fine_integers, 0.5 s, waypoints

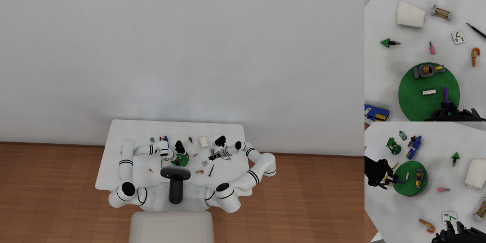R 326 -240 151, 10 44 -89, 68 -69 -26, 13. L 312 -1 95, 11 -25 -96, -91 -41 0, 11. Camera -149 -22 1473, 50 0 -86, 1 -100 1
32604,-24030,15058,-25505,-9727,-3604,1332,31175,-83,9534,24971,-16085,3440,1093

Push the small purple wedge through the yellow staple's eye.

32625,-24035,15064,-25509,-9718,-3593,1440,32062,-1699,8571,25873,-14916,3366,0
